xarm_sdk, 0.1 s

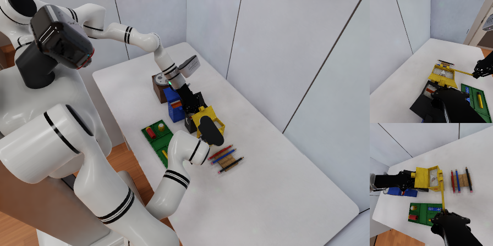R 301 -130 91, 23 43 -87, 6 -90 -42, 7. L 427 -9 116, 26 -59 -76, -91 -41 1, 0. Camera 66 -501 847, 31 52 -80, 85 -52 0
right.set_servo_cartesian([301.1, -129.8, 90.7, -154.1, -13.5, -2.9])
right.set_gripper_position(95)
left.set_servo_cartesian([427.4, -9.1, 115.9, 179.4, -40.2, -65.6])
left.set_gripper_position(0)

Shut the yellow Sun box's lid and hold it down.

right.set_servo_cartesian([308.5, -128.8, 90.8, -154.0, -13.3, -2.7])
right.set_gripper_position(0)
left.set_servo_cartesian([428.8, -15.9, 123.7, 179.6, -40.0, -65.8])
